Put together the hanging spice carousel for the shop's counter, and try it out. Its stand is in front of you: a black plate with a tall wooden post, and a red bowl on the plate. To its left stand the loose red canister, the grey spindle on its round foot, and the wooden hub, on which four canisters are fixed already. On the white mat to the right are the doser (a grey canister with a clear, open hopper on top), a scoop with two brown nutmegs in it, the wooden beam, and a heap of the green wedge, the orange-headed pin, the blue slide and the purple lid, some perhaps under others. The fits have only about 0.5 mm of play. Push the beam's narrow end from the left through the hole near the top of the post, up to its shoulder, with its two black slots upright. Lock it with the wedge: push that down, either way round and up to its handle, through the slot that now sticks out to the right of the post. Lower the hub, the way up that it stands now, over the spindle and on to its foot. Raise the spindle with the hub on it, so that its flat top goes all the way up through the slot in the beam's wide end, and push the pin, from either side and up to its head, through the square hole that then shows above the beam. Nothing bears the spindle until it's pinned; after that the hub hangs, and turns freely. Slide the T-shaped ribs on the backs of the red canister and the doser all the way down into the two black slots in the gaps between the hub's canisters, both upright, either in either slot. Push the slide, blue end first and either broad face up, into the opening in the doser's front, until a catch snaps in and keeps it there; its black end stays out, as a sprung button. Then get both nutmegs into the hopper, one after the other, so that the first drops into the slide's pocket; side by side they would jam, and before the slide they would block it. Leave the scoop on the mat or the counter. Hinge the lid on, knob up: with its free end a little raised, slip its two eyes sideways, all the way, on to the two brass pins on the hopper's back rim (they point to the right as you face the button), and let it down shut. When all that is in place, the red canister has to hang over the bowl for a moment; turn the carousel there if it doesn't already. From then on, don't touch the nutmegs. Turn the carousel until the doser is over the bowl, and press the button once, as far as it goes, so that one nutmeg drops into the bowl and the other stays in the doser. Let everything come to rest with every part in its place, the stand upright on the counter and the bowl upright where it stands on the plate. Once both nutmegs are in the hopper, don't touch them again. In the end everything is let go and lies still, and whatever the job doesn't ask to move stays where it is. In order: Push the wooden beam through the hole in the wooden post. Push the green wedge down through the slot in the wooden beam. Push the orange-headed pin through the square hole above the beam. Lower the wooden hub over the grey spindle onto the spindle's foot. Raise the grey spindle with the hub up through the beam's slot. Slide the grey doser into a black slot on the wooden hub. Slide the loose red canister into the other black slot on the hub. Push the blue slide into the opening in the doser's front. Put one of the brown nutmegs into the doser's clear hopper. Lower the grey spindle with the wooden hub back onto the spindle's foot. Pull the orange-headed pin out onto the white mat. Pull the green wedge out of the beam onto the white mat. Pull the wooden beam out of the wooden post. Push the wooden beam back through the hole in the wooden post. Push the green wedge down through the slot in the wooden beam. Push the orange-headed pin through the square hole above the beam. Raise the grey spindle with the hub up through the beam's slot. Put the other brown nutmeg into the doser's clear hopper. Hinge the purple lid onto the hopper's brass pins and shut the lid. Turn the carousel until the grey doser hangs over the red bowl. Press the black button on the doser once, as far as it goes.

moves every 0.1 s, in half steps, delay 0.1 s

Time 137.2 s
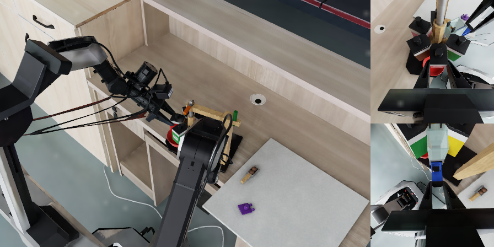C549 R508741424488570570598499518024 L490736456577557473469497405034

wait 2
R500500502
R499500504
R499500504
R498502507
R496500509
R495500514
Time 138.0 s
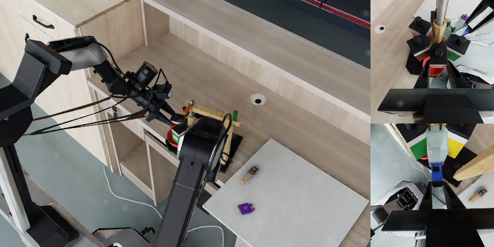C549 R508741425489570570598499517024 L490736456577557473469497405034

R496500516
R497500513
R497500513
R497500513
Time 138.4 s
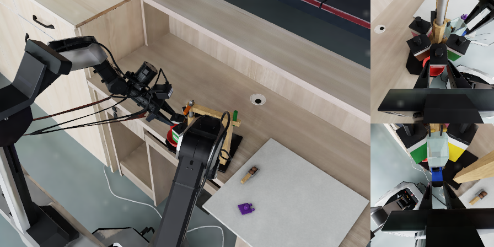C549 R508741428488570570598499517024 L490736456577557473469498405034

R497500513
R497500511
R497500511
R497500511
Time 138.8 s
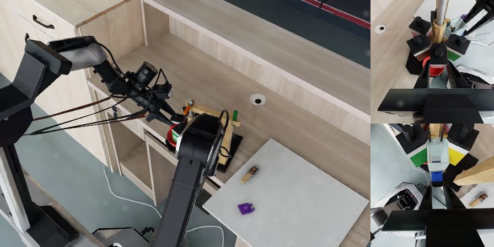C549 R507741430488570570598499517024 L490736456577557473469498405034

R498500509
R497500505
hold
hold
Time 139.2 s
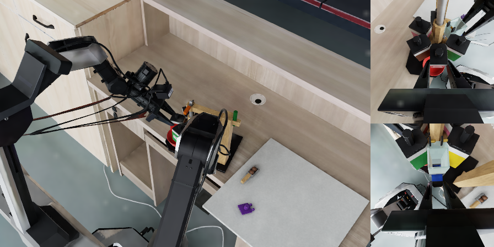C549 R507741431489570570598499517024 L490736456577557473469498405034

hold
R500500498500500502515
R500500500500500502515
R500500500500500500513
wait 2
